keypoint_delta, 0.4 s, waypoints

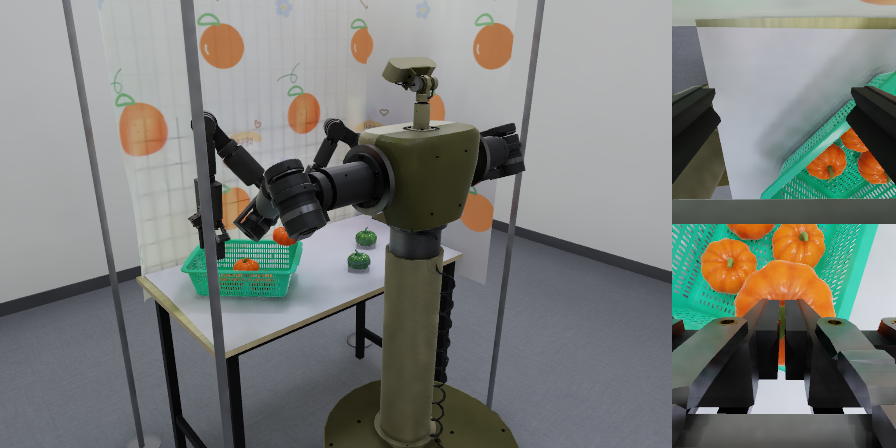R -152 559 1527, -46 89 -9, -29 -5 96, 3. L -333 535 1232, -2 100 -1, -63 0 78, 78. Camera 746, 0 34 94, 100 0 0

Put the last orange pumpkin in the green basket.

R472536477487495510496497503 L500500500499500500499500500
